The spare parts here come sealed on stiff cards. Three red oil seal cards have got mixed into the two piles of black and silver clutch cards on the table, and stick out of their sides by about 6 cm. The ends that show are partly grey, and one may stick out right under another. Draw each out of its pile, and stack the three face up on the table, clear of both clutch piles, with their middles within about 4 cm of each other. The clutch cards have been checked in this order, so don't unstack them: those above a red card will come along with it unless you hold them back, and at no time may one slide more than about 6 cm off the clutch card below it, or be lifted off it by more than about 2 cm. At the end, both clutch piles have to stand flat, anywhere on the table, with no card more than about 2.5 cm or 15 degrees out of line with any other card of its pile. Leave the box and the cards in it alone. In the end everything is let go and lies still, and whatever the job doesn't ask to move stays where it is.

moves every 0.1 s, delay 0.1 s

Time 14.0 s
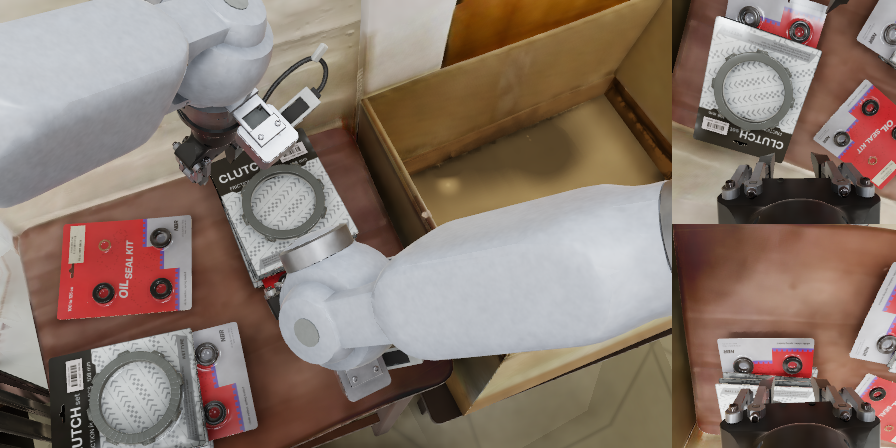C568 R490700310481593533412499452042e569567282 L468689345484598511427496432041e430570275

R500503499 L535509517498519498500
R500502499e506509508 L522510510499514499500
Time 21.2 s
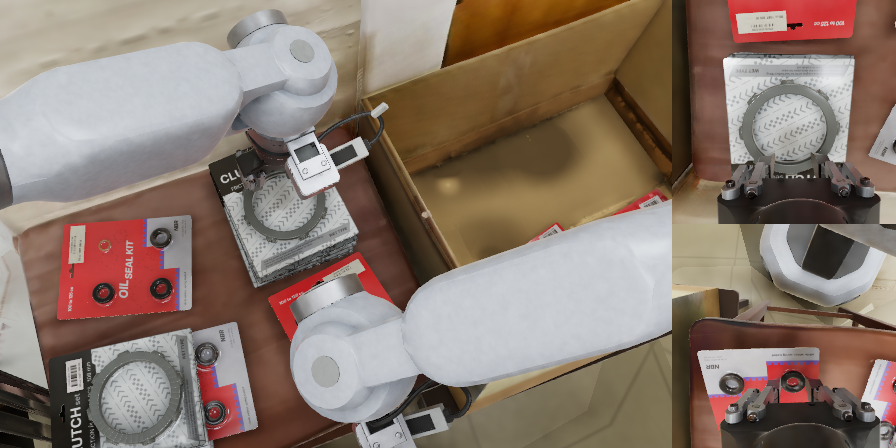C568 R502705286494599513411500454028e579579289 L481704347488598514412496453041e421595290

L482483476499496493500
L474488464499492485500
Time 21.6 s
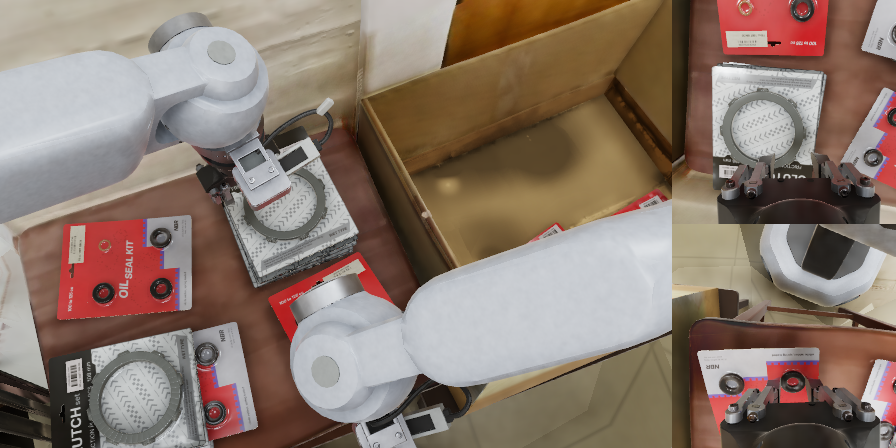C568 R502705286494599513411500454028e579579289 L473697338502599513417508445041e402593279

R500491500500499500490 L471499454496487472500
R501483500 L471501454495488472500
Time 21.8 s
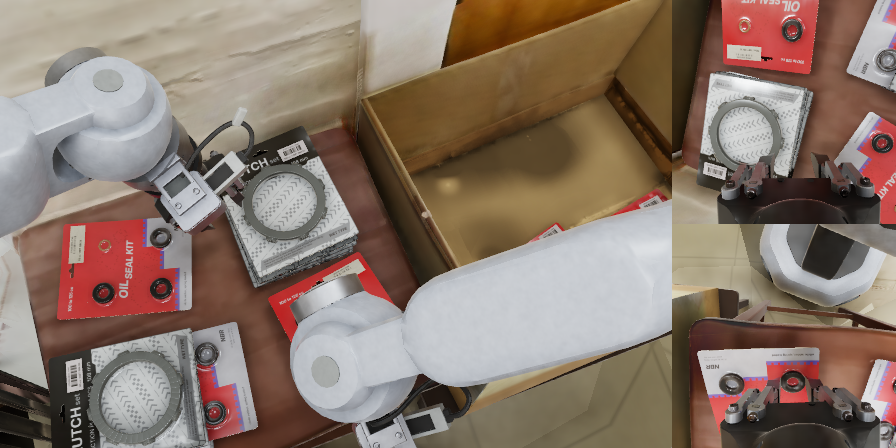C568 R502705286494599512411500454028e579579289 L467696330520597513426523437041e384598266

R501466500502492501490 L470502455493487473500
R503454498503486502490 L470503455492487473500
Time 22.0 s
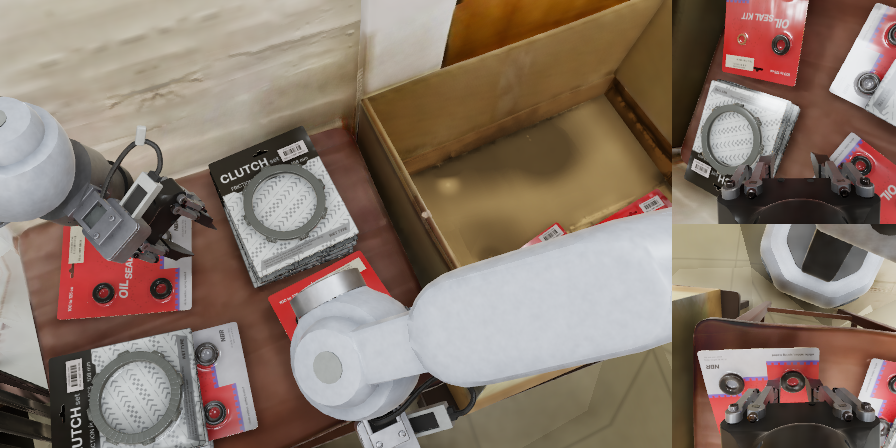C568 R503700285494599512412500452028e583577286 L461696321538592512437535430041e371607249

R500451498505478504490 L469503455490487474500
R499454497506471505490e543499464 L467504454487487475500
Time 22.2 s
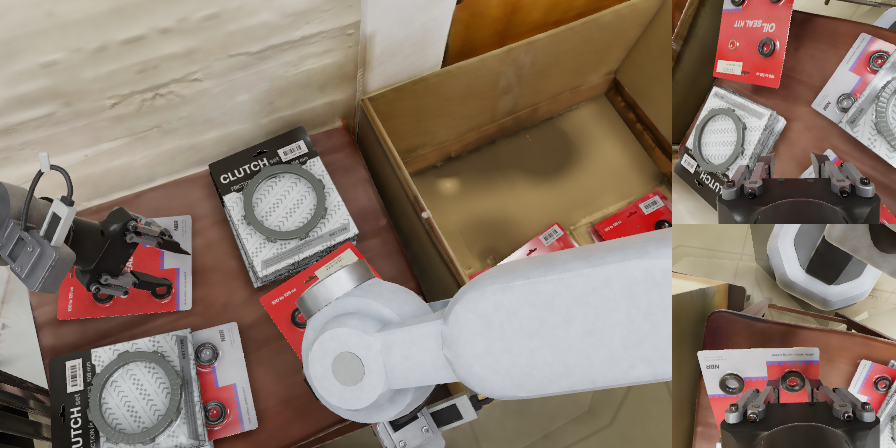C568 R503691285490599513419500441028e590575279 L455696312554584510451541423041e363616232

R487467502505468506490e530509483 L466504454485486480500
R477476508505468506490 L463505456483485484500
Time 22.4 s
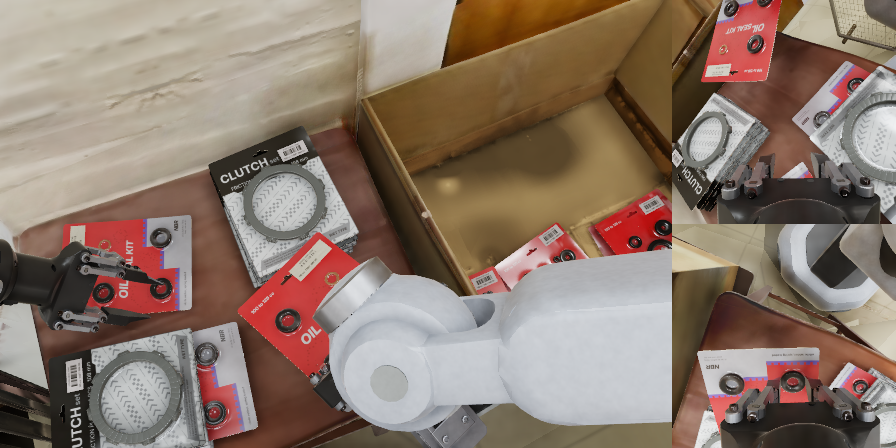C568 R502682284484598513435499424028e597575273 L448696303566575508465539415041e360625216

R463489516503471506490 L465504457481483490500
R458497525504473504490 L464504458479481495500
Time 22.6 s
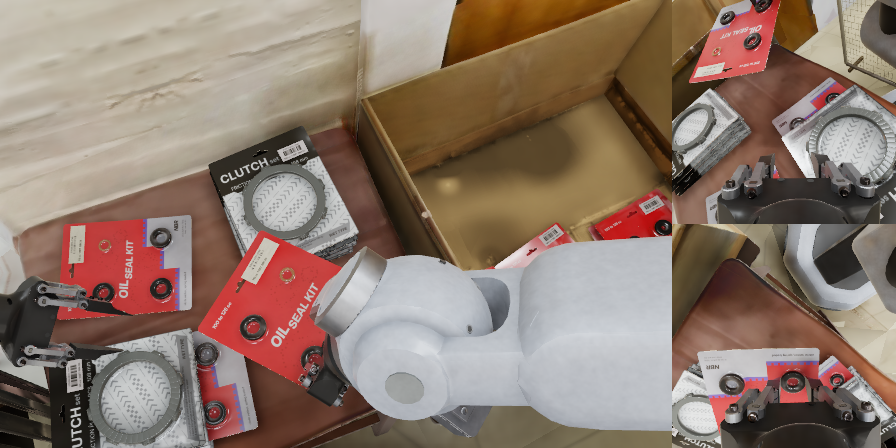C568 R495679285475596511455498411028e597574271 L441698293572569506479530407041e360632203

R453507531502477504490 L470502463481479502500
R448513532500480504490e457507539 L473502468482478507500
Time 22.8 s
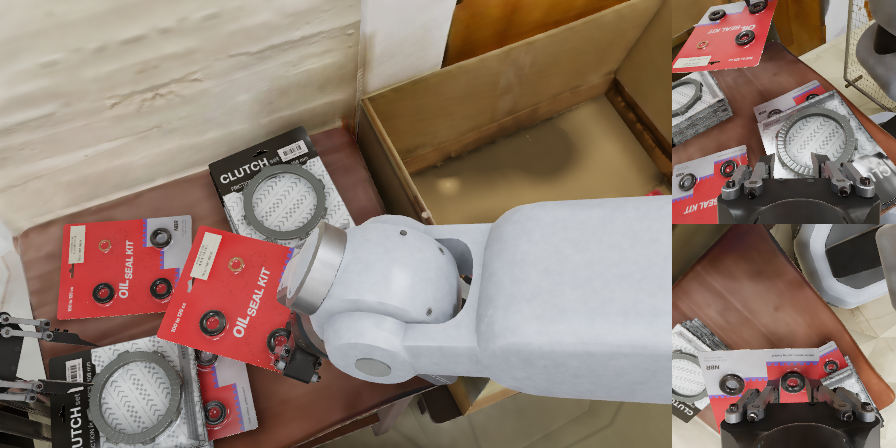C568 R486679291470595508474500404028e590569273 L433699285572569506494515401041e363638192

R444519531499483504490e447505536 L483500475486481510500
R446521535501485503490 L488500483490483511500
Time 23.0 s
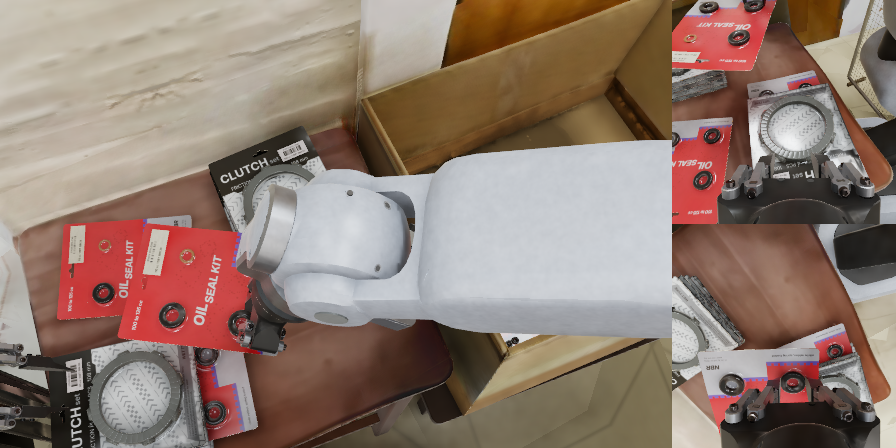C568 R475682296466594503488499401028e581571281 L427700279566574507509502400041e366642183

R450527534500489502490 L496500490495489508500
R450530532499491502490e440510523 L499500495497493505500e502489491
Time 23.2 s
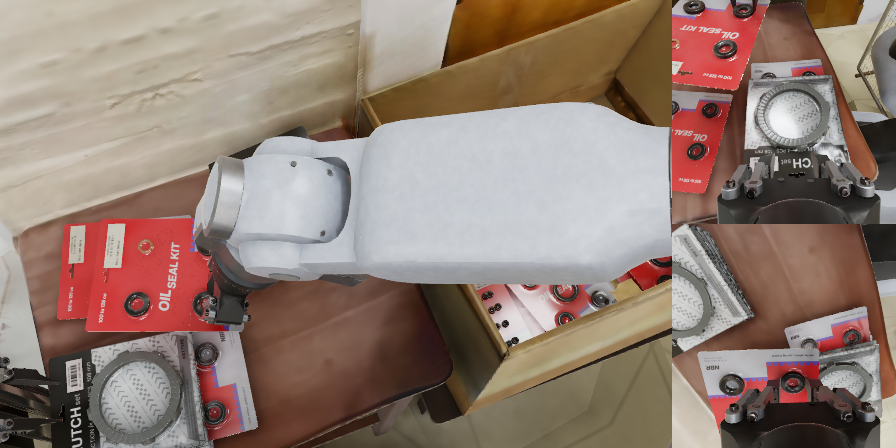C568 R465687303464593500499500400028e570574288 L425700276560580510521496402041e368644179

R457532527500494502490e443509516 L500500498499497503500e499484497
R469535528
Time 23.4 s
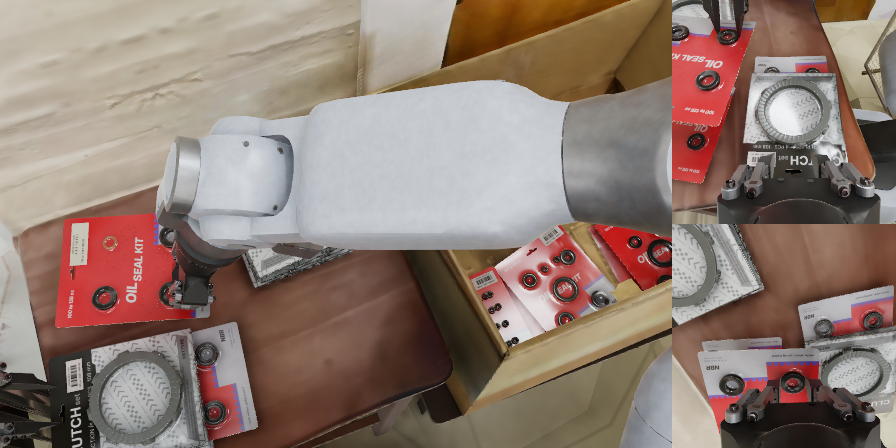C568 R454693307462593496506498400028e559577293 L425700275557581511525496403041e368642177

R478537519 L502500499
R483536513 L502500500
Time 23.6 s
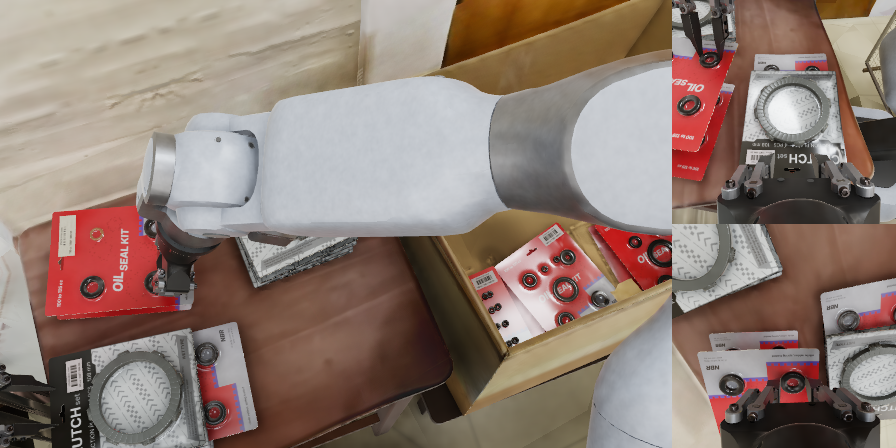C568 R448700312462593497506499400028e551580297 L424700275556582511525496403041e368640177

R491532509 L502500500
R496529505 Le498488502
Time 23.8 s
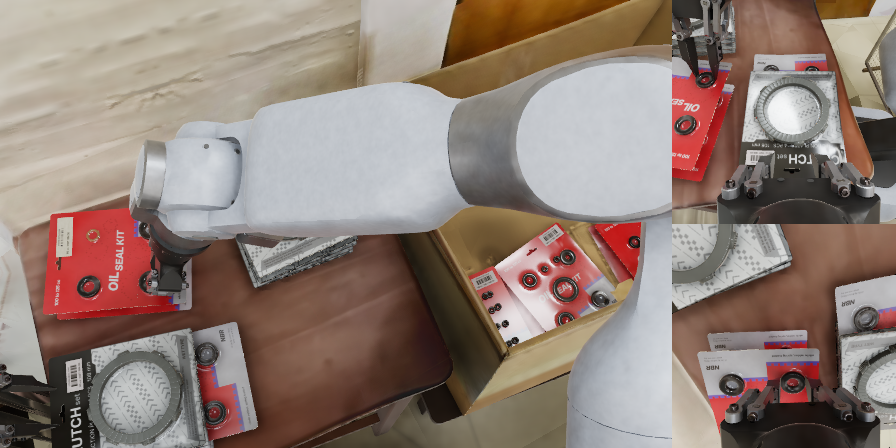C568 R445707314462593497506499400028e546585300 L425700275556582511525496403041e368640177

R499523504e499522512 Le498486501
R501518502e503522512
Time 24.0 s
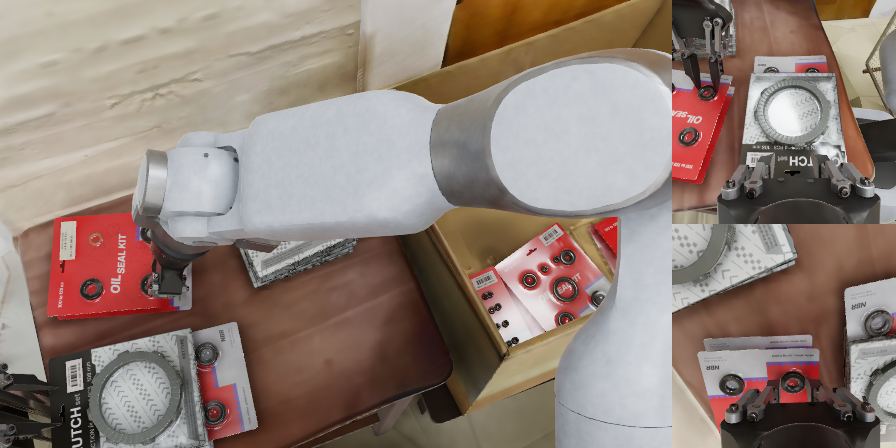C568 R445712314462593497506499400028e545589302 L425700275556582511525496403041e368638177

R500508501
R499502501
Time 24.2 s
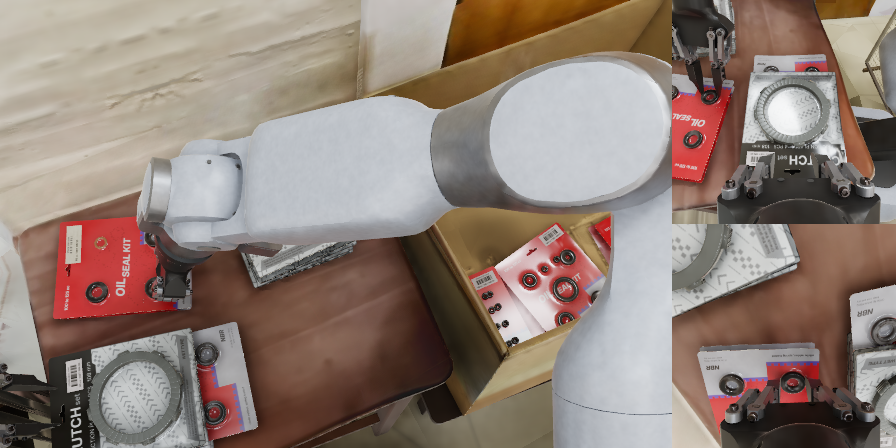C568 R445715314463593497506499400028e545592304 L425700275556582511525496403041e368638177

R499500503
R500500503
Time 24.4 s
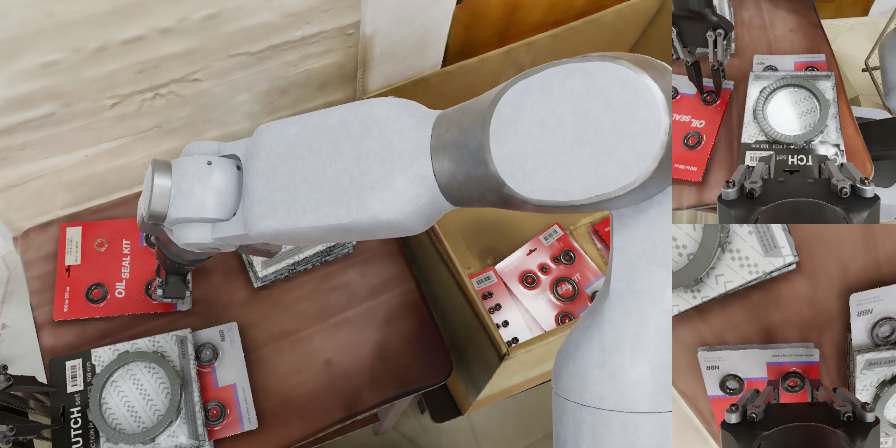C568 R445715314462593497506499400028e546593304 L425700275556582511525496403041e368637177

hold
hold
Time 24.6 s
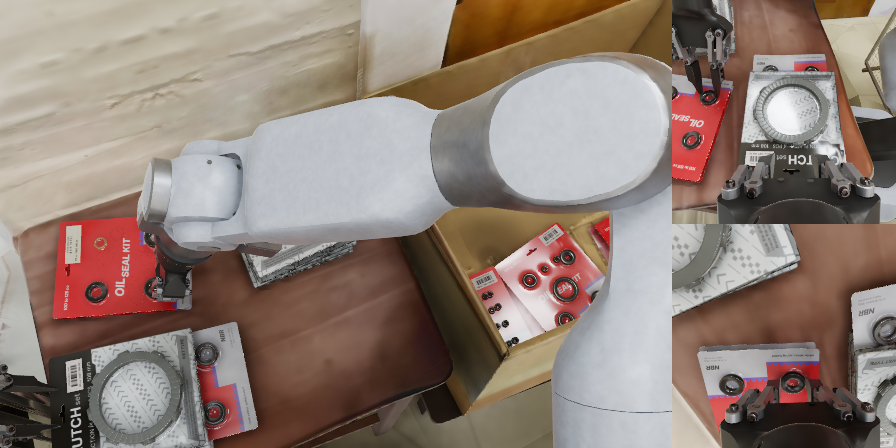C568 R445715315462593497506499400028e546593304 L425700275556582511525496403041e368637177

hold
hold
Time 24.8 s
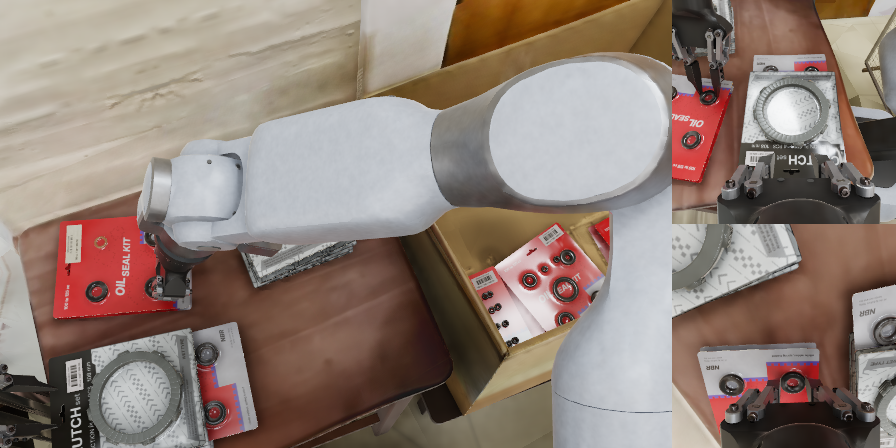C568 R445715315462593497506499400028e546593304 L425700275556582511525496403041e368637177

hold
R501500500500499500515
R501500500500499500515
R501489499500500500513
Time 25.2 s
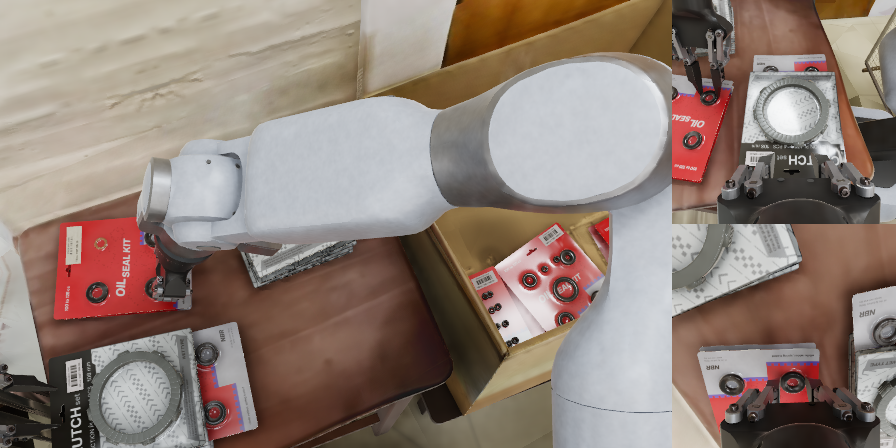C568 R445715315463593497507499400033e546593304 L425700275556582511525496403041e368637177

R502479499e509491496
R511470485500499501500e522482491 Le499491501
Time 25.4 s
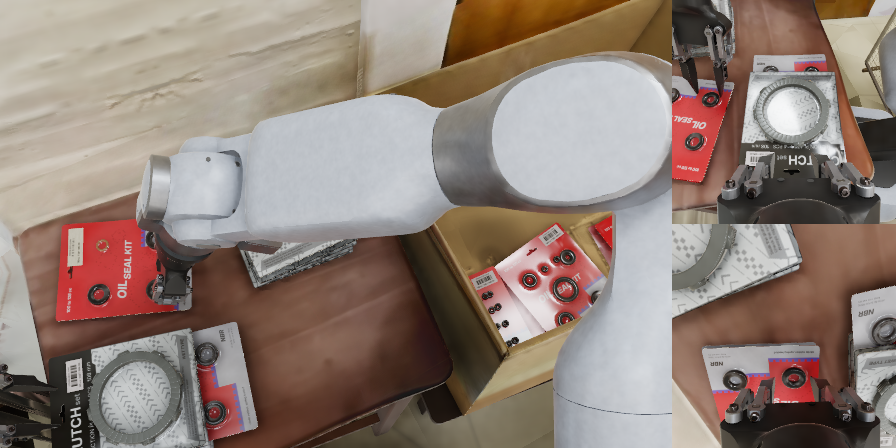C568 R445713315463593497506500400041e547592303 L425700275556582511525496403041e368637177

R521468472500498502500 Le499490502
R533475457499495503500
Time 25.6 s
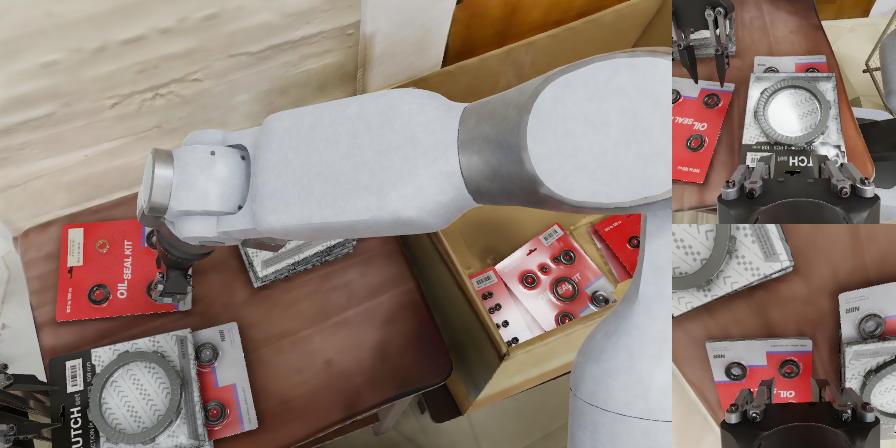C568 R448707312462592497507500400042e552588301 L425700275556582511525496403041e368635177

R539484450499494505500
R543493445499493505500e543479478
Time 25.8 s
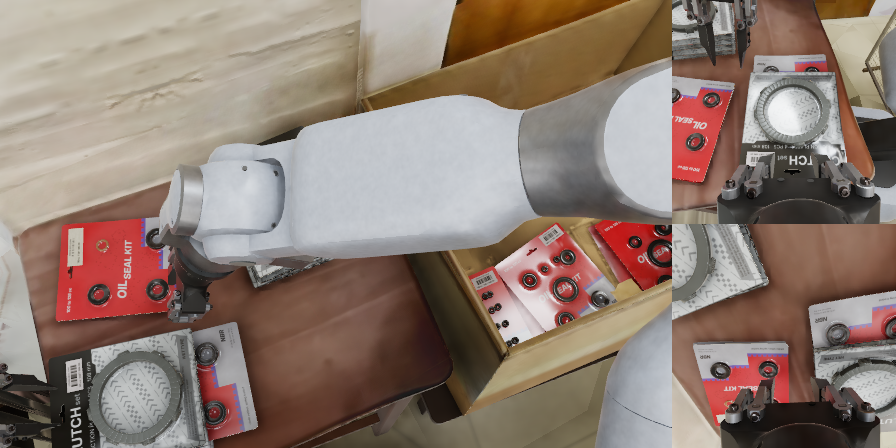C568 R454702304459591496510500400042e560584298 L425700275556582511525496403041e368635177

R544497444499492505500e540480476
R542500451499493505500
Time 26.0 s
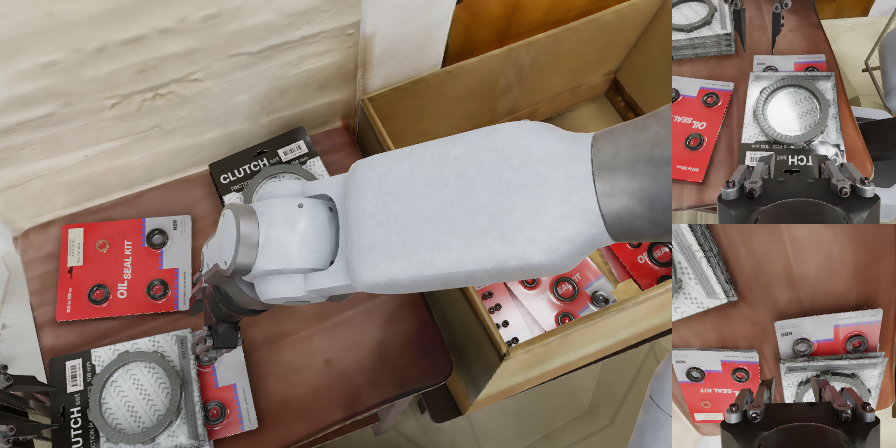C568 R462700294455589494514500401042e569581294 L425700275556582511525496403041e368635177

R536502456498493505500 Le499490502
R526505467498494504500 Le499489502
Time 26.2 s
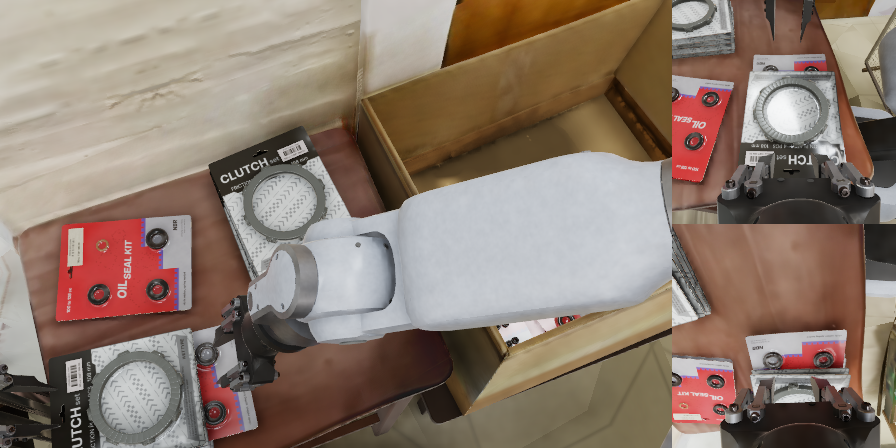C568 R470700285452587491519501402042e577579290 L425700275556582511525496403041e368634177

R518507476498495504500e516501493
R510505487498497502500e506499496
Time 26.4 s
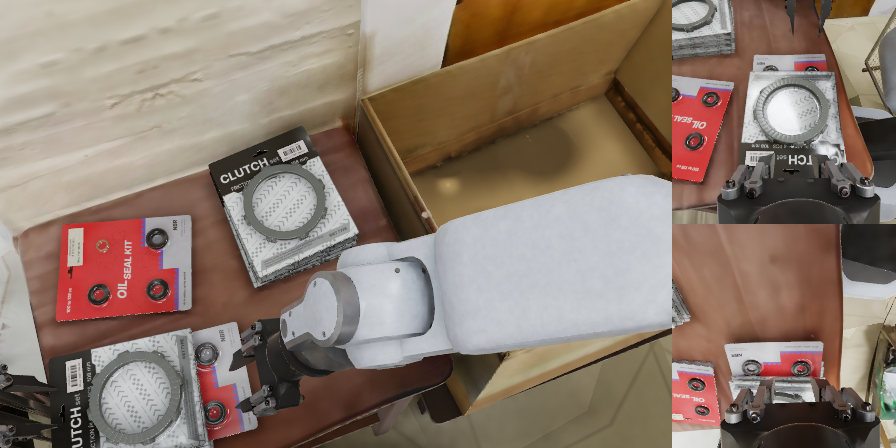C568 R474701280449586489523501403042e583580288 L425700275556582511525496403041e368632177

R506503494
hold
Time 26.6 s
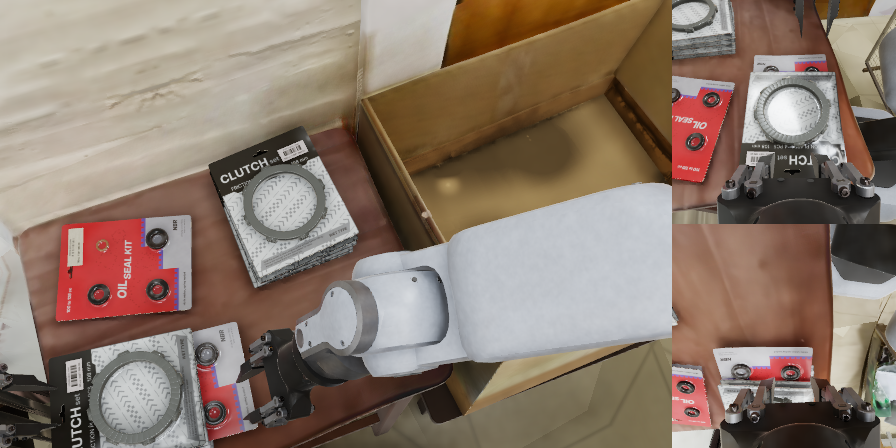C568 R475702278449585487524500403042e584580288 L425700275556582511525496403041e368632177

hold
hold
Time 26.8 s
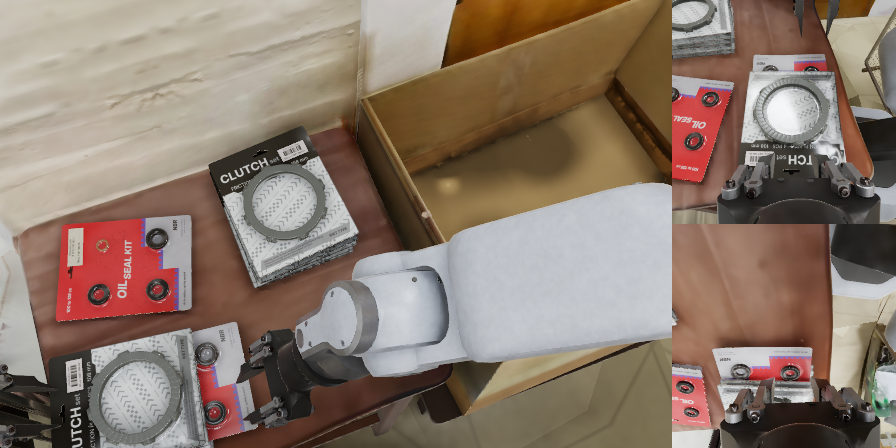C568 R476702277449585487525500403042e584580288 L425700275556582511525496403041e368632177

hold
hold
